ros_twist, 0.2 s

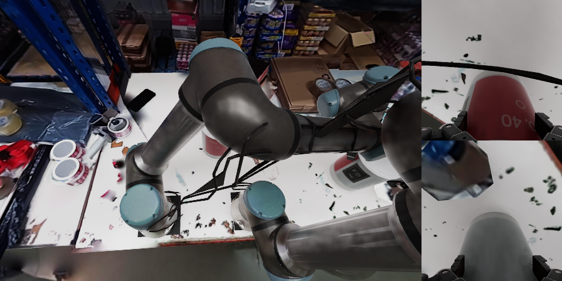R 70 -679 157, 29 30 -91, -71 70 1, 88. L 164 -583 161, -30 -30 -91, 71 -70 0, 88. Camera -111 6 757, 50 -6 -86, -6 -100 3

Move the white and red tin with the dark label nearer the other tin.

right_twist: {linear: {x: 0.052, y: 0.068, z: 0.004}, angular: {x: 0.00, y: 0.00, z: 0.26}}
right_gripper: {position: 0.088}
left_twist: {linear: {x: 0.033, y: 0.089, z: 0.004}, angular: {x: -0.01, y: 0.00, z: 0.27}}
left_gripper: {position: 0.088}
